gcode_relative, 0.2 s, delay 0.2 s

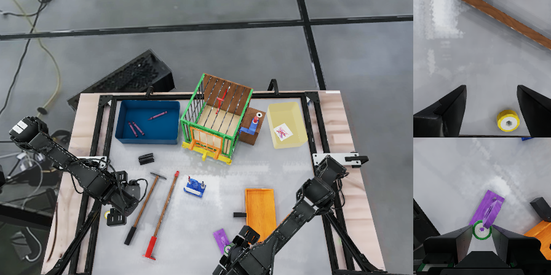R -276 -63 66, 22 28 -94, 79 -61 0, 30. L -114 317 56, -8 -1 -100, -99 -11 8, 44. Camera -277 -1 1026, 40 1 -92, -1 -100 -1

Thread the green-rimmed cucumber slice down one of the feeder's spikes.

T1 G91 G1 X0.3 Y-1.5 Z0.0 A0.0 B0.0 C0.0 S0.0
T2 G91 G1 X-5.9 Y11.6 Z-1.2 A4.3 B-0.3 C1.3 S48.2
